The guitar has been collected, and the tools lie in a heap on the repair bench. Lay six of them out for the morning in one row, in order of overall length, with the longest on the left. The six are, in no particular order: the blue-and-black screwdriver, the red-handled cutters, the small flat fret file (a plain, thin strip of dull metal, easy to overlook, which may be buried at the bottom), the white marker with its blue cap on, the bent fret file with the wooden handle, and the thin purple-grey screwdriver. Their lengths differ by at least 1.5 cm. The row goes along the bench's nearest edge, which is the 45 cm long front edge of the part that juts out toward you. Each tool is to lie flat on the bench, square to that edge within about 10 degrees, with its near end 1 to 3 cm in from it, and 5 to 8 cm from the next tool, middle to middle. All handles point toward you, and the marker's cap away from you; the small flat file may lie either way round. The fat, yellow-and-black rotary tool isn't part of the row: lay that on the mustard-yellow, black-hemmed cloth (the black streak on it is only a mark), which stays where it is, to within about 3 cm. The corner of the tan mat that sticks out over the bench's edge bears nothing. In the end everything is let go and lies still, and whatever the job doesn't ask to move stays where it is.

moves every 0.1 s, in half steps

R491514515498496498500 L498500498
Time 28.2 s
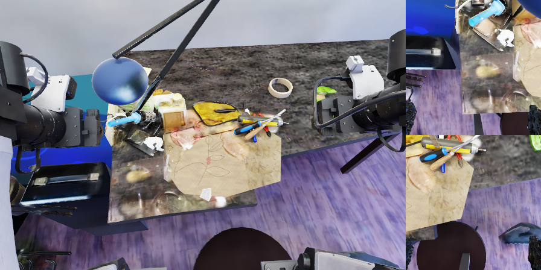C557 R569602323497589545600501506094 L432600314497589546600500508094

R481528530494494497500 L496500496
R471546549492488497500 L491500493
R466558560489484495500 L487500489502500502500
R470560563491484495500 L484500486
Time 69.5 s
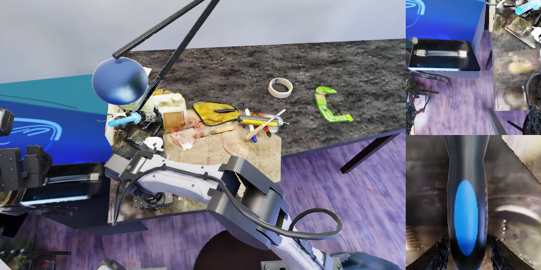C557 R463676301499600507599500514037 L410600298490582556599505510094

R499450506504500502500
R493404509507500505500
R506360517509506507500
R519324524509512507500
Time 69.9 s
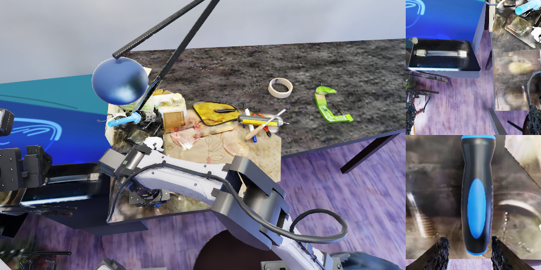C557 R461668302497600507599502514037 L410600298490582556599505510094

R530354517507512505500
R555392529506518499500
R584434538503524492500
R599454548503530488500
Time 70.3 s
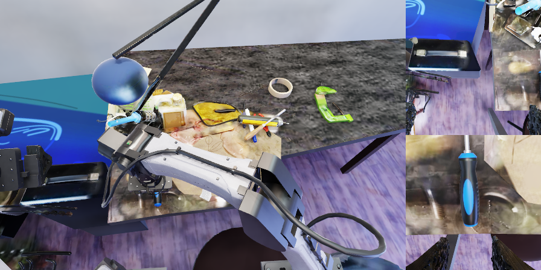C557 R465655306494599509600505508037 L410600298490582556599505510094

R588460539505526487500
R585462542507526489500
R583466548511526491500
R594472557511528491500
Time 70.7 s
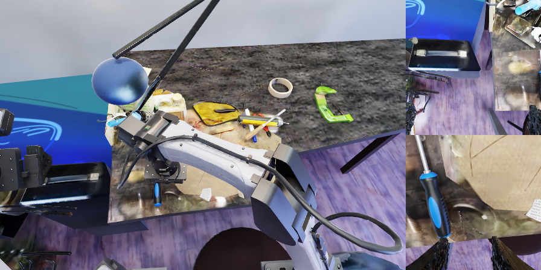C557 R476654312499600507600501498037 L410600298490582556599505510094

R580470552513524493500
R574468557516524494500
R570466557516522496500
R579468566516524496500
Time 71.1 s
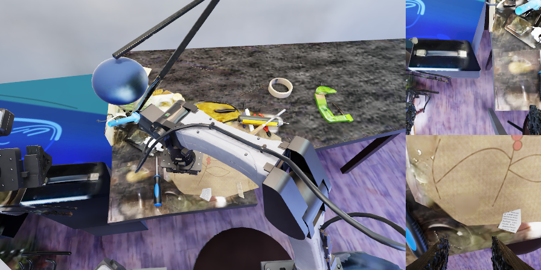C557 R486654319503600507599498487037 L410600298490582556599505510094

R564468558516520498500
R566468558518520496500
R568468555518518496500
R581468562517520494500
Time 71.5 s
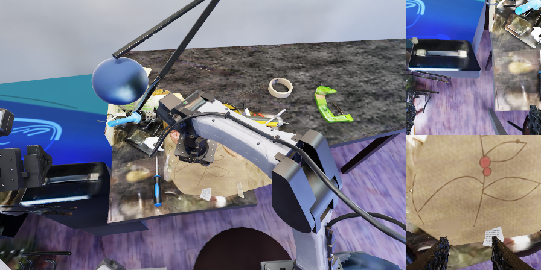C557 R495654326505600508597497477037 L410600298490582556599505510094

R568468555516518494500
R568470559516518494500
R566474560515518492500
R575478569515520492500
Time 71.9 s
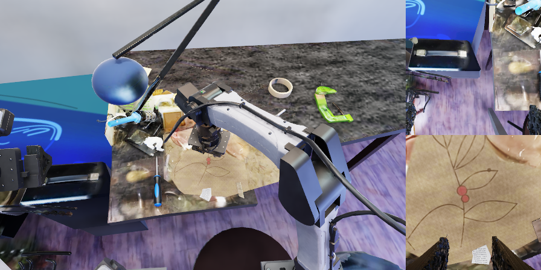C557 R504654333507599509595497468037 L410600298490582556599505510094

R565478562515518492500
R565480564515518492500
R565482566513520491500
R572484573513522491500
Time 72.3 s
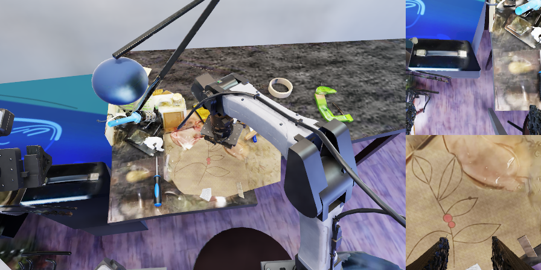C557 R513653341508599511591497458037 L410600298490582556599505510094

R585486580515530490500
R590492575513532489500
R572492559511528489500
R568490557511530489500
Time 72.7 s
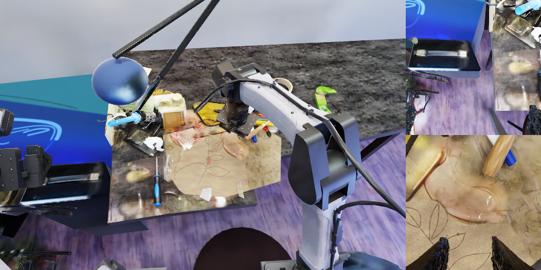C557 R524654350511599512584497446037 L410600298490582556599505510094

R570488553511536489500
R576488551511542489500
R579490546509544489500
R575490541509544489500
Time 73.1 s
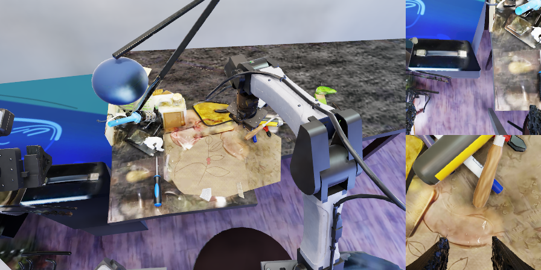C557 R533653357513598514574500433037 L410600298490582556599505510094

R566492535507544489500
R557506524505540489500
R548518515503534490500
R539518508503526490500
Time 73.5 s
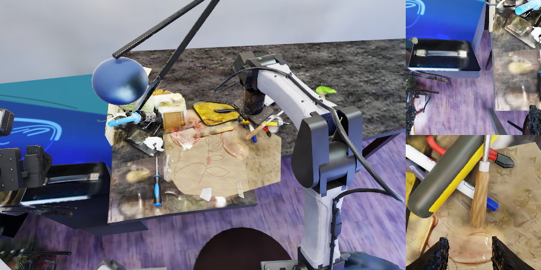C557 R538655360514598513563501422037 L410600298490582556599505510094

R531522505501518490500
R526526503501514490500
R524526504501510490500
R524528504499510490500
